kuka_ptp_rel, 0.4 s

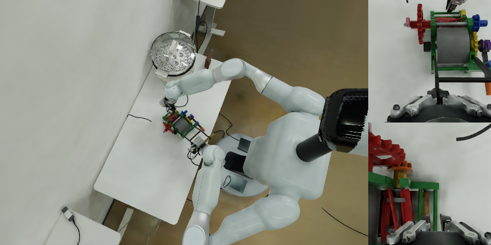R joints 20 74 -89 46 61 -34 -40, 635 -100 36, 10 23 -97, 90 -43 -1, 18. L joints -22 -45 77 -126 -129 21 -62, 402 61 175, 39 -18 -90, -43 -90 -1, 6. Camera 390 213 1336, 9 -21 -97, -93 -37 0

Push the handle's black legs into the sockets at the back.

R: PTP_REL {A1 -0.97, A2 1.18, A3 -0.45, A4 -2.05, A5 0.31, A6 0.89, A7 -0.08}
R: GRIP(16.5)
L: GRIP(0.0)
